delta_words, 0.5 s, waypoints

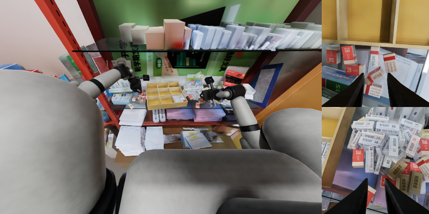R 301 414 513, -16 66 73, 97 -4 25, 23. L -159 416 571, 27 94 18, 19 14 -97, 32. Base. Camera 512, 0 72 69, 100 0 0

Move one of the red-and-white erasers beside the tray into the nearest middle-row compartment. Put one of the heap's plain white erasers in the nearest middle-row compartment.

R left 5 down 7 away 5 tipaway 0 open 1 L right 4 down 11 away 6 tipnear 1 cw 3 tipleft 1 open 1 B500500500
